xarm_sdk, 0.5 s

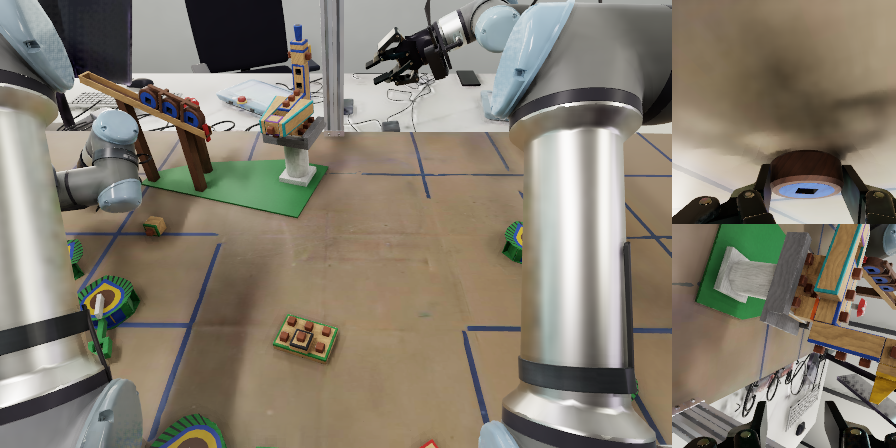R 860 -107 250, 9 87 -49, -17 50 85, 43. L 693 616 18, 27 66 -71, -93 38 0, 51. Camera -67 -31 587, 74 2 -67, 2 -100 -1
right.set_servo_cartesian([859.8, -106.7, 249.7, 119.7, 11.3, -179.8])
right.set_gripper_position(421)
left.set_servo_cartesian([693.0, 616.4, 17.9, -179.9, 45.1, -112.0])
left.set_gripper_position(494)

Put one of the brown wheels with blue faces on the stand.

right.set_servo_cartesian([859.7, -106.6, 249.7, 119.7, 11.3, -179.8])
right.set_gripper_position(427)
left.set_servo_cartesian([693.0, 617.5, 36.0, -179.9, 45.1, -112.0])
left.set_gripper_position(106)
